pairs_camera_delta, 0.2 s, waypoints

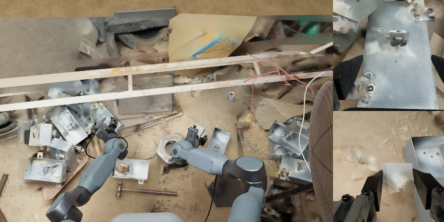R 197 128 1532, 42 -17 89, 86 37 -34, 39. L -332 67 1551, -32 -36 88, 67 -74 -5, 86. Camera 1546, 2 -39 -92

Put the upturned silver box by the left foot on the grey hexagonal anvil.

R: position x=-10 y=-12 z=-35 rotation rx=-0.5 ry=-2.3 rz=-3.8 grip=-22 | L: position x=+0 y=+0 z=+0 rotation rx=+0.0 ry=+0.0 rz=+0.1 grip=+15
